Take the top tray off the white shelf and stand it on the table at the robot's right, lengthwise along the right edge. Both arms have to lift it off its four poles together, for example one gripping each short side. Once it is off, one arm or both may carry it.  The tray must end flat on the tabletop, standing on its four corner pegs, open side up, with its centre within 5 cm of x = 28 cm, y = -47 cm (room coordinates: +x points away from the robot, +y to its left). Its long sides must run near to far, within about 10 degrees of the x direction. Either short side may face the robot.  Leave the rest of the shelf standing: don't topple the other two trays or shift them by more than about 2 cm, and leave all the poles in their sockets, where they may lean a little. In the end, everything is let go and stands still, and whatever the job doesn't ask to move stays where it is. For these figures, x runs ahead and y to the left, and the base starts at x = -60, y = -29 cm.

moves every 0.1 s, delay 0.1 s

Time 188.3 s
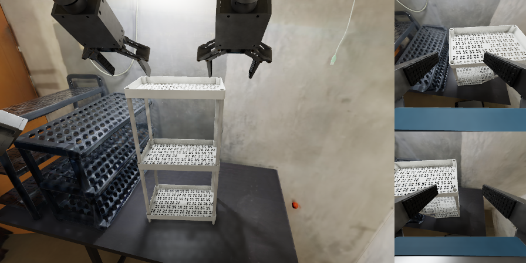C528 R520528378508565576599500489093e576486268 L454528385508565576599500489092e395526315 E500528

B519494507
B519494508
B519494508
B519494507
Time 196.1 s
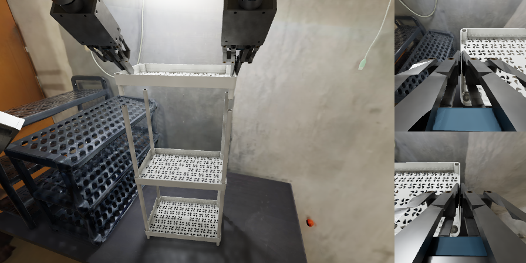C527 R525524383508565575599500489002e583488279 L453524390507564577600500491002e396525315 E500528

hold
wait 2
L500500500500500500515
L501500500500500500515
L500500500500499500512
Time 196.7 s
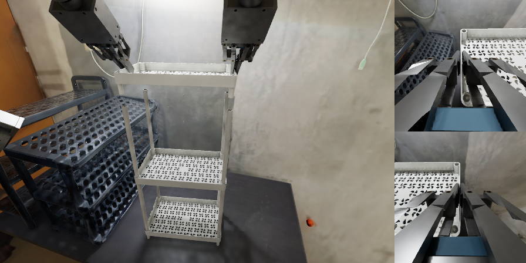C527 R525524383508565575599499490002e583488279 L453524391507564577600500491013e396524315 E500528

hold
hold
hold
hold
L500493500500500500515
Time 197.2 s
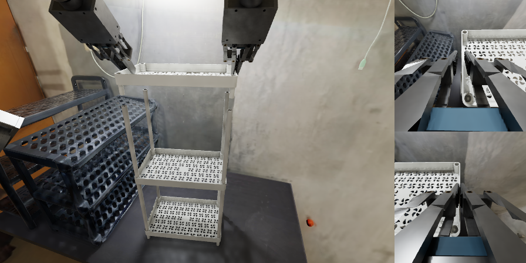C527 R525524383508566575599500490002e583488279 L453524391507564577600500491015e397523314 E500528

L500485500500500500515
L500475496500500500510
L500468492
L500465488
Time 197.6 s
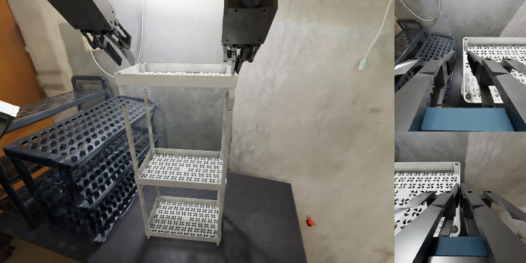C527 R525524383508566575599500490002e583488279 L452516390506564577600500492029e399518312 E500528

L499465486
L500480492
L501495497
hold
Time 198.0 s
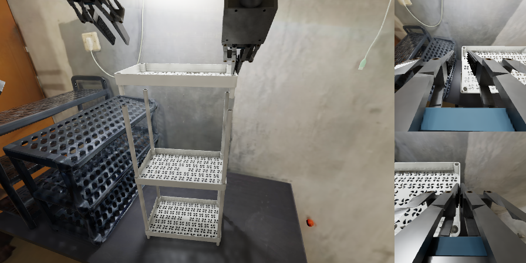C527 R525524383508566575599500489002e583488279 L452504386507563577600500491029e402510306 E500528

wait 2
R503499500499499500499e503500500
R511497500498497500499e513499501
R523494501497495500499e526498501
R534492502497493500499e539498500
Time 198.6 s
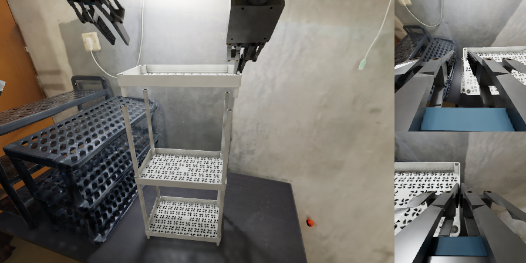C527 R529524383506567574600498493002e588488279 L452505386507563577600500491029e402510306 E500528

R543491500496491500499e549500499
R550491498496489500499e557504497
R554492495497488501499e564509494
R557493492498486502499e568514490
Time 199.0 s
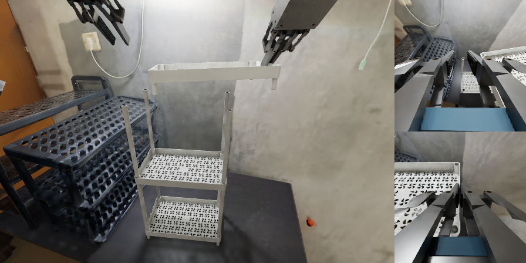C527 R548520383496571570600497509002e610489278 L452505386507563577600500491029e402510306 E500528

R558495489499485503499e570521485
R558498485501485503499e568527482
R555500482503485503499e564532479
R551502480504486503499e558536477
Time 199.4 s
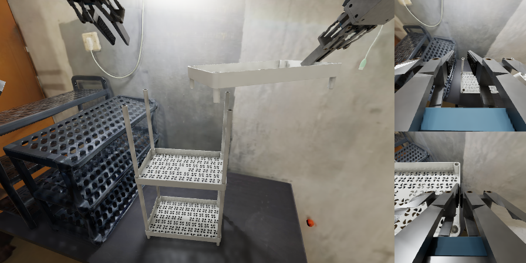C527 R575519376475570567593498536002e641501270 L452505386507564577600500491029e402510306 E500528

R546503480505487504499e551538476
R540504480506488504499e543538476
R533504481506490503499e535535477
R526504484506492502499e526530481
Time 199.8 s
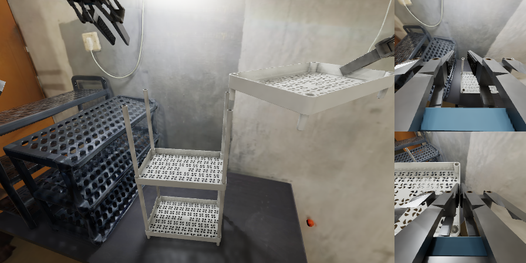C527 R590521368461564566586498552002e659514262 L452505386507564577600500491029e402510306 E500528

R518503488505495502499e518523486
R510502493502497501499e510513492
R503501497e503504497
hold
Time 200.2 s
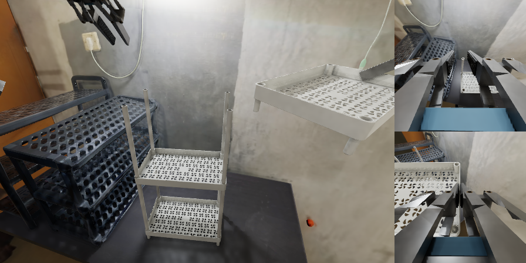C527 R597522364456560566581496558002e666522256 L452505386507564577600500491029e402510306 E500528

hold
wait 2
R499502501e501502500
R497508506500498500499e500502504
R494516511499495499499e499502509
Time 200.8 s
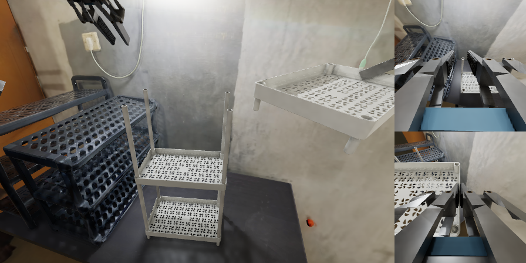C527 R596522364455560566581496559002e666522257 L452505386507564577600500491029e402510306 E500528

R491525516497493498499e497503515
R489533520496491498499e496504520
R486540523497490498499e496507523
R485548526497489498499e495511526
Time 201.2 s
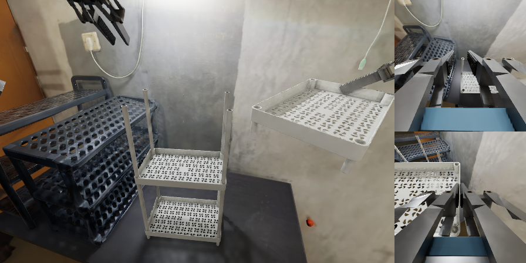C527 R591536373448564557572495570002e665525265 L452505386507564577600500491029e402510306 E500528

R484556527496488499499e494513529
R483563527496488500499e493517530
R484570526497488500499e493521531
R485575524497488501499e492526531
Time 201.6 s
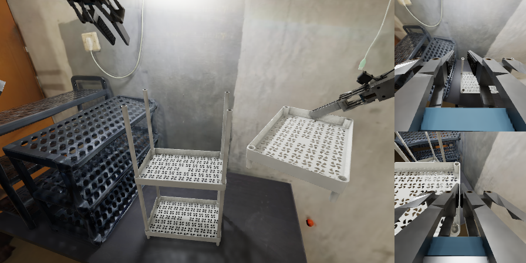C527 R584562385439566544556497583002e662532277 L452505386507564577600500491029e402510306 E500528

R486580521497489502499e492529530
R487584517497490502499e492533528
R489587513498491502499e491536525
R491590508499492502499e492538521
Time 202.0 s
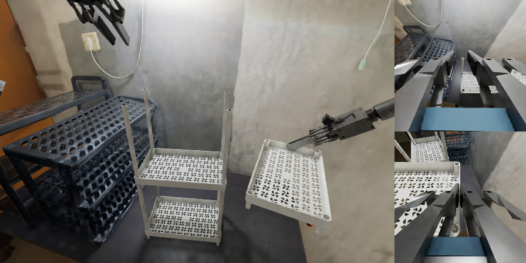C527 R579598393432566532542499591002e659546288 L452505386507564577600500491029e402510306 E500528

R493589502499493501499e492539517
R494587497499495501499e492539513
R496583493499496501499e493537509
R498578489499496500499e493535507
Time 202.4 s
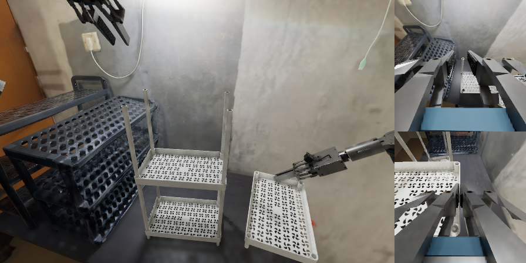C527 R577630393428565526534499594002e657560294 L452505386507564577600500491029e402510306 E500528

R499570487499497500499e493532504
R500559486499498500499e495528501
R500547487500498500499e496522500
R500535489e497516500
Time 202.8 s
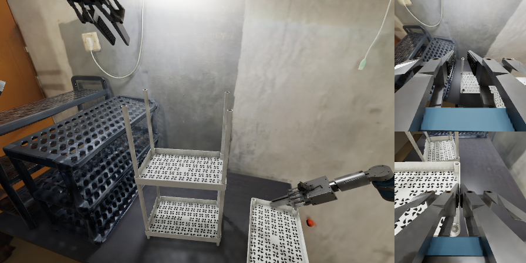C527 R577661387427565522528499596002e654573296 L452505386507564577600500491029e402510306 E500528

R500520493e498510500
R500507498e498504501
hold
hold
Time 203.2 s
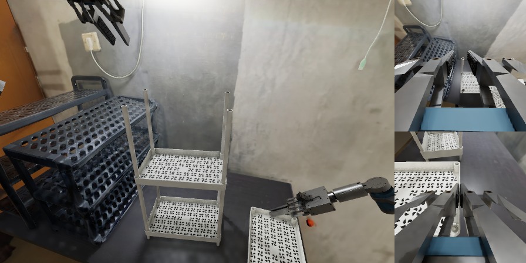C527 R577666385427565522529500596002e654576295 L452505386507564577600500491029e402510306 E500528

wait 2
R500501500
R500502500
R500503500
R500504500
R500503500e499511498
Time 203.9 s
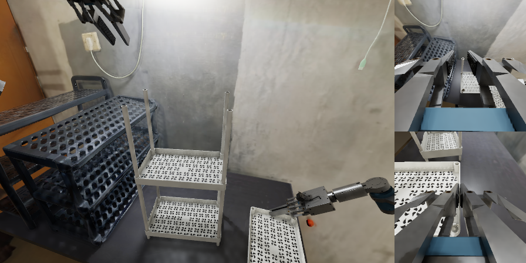C527 R577667385427565522528499596002e653577296 L452505386507564577600500491029e402510306 E500528

R500502499e499511497
R501503499
R500503500
R500503500
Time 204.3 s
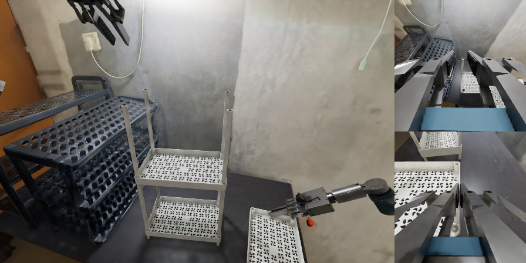C527 R577668386428565522529499596002e653580295 L452505386507564577600500491029e402510306 E500528

R500503500
R500503500
R500502499
R500502499e499507499
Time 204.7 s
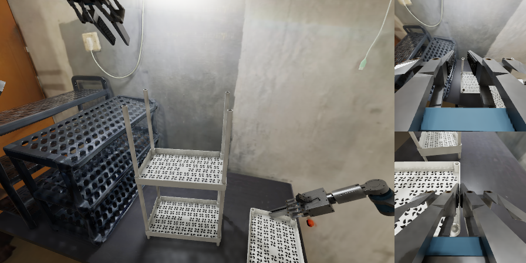C527 R577669386428565523529499596002e653580295 L452505386507564577600500491029e402510306 E500528

R500503500e498508499
R500504500
R500503500
R500503500
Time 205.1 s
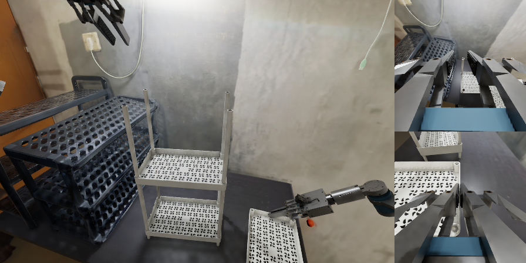C527 R577670386428565523529499596002e653582295 L452505386507564577600500491029e402510306 E500528

R500502500
R500502499
R500503500
R500504500
